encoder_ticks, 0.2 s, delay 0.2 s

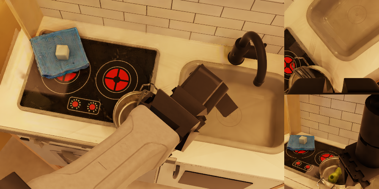R joints -32 96 61 -38 -10 11, 286 -131 59, 33 0 -94, -62 -75 -22, 3. Camera 97 -145 780, 35 6 -94, 18 -98 0
1689,3141,2744,1613,1932,2176,3

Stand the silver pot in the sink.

1658,3167,2770,1625,1961,2277,0
